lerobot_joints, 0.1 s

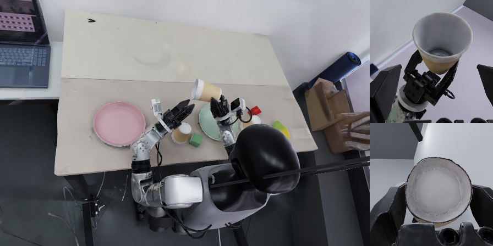R joints -30 -10 14 2 61 -15 50, 296 -13 264, 27 60 76, 96 -24 -15, 56. L joints -14 18 13 -16 -98 50 -27, 277 58 227, 45 -71 55, -66 16 74, 79. Camera -80 304 806, 42 -32 -85, -14 -95 29
{"right_j1.pos": -29.7, "right_j2.pos": -10.0, "right_j3.pos": 14.2, "right_j4.pos": 1.9, "right_j5.pos": 60.6, "right_j6.pos": -14.5, "right_j7.pos": 50.2, "right_grip.pos": 68, "left_j1.pos": -14.5, "left_j2.pos": 17.9, "left_j3.pos": 12.6, "left_j4.pos": -15.8, "left_j5.pos": -97.5, "left_j6.pos": 49.7, "left_j7.pos": -26.9, "left_grip.pos": 95}

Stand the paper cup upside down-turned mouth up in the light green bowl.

{"right_j1.pos": -29.8, "right_j2.pos": -10.0, "right_j3.pos": 14.2, "right_j4.pos": 1.9, "right_j5.pos": 60.6, "right_j6.pos": -14.5, "right_j7.pos": 50.2, "right_grip.pos": 64, "left_j1.pos": -20.5, "left_j2.pos": 13.6, "left_j3.pos": 9.1, "left_j4.pos": -15.9, "left_j5.pos": -97.5, "left_j6.pos": 47.1, "left_j7.pos": -19.7, "left_grip.pos": 88}
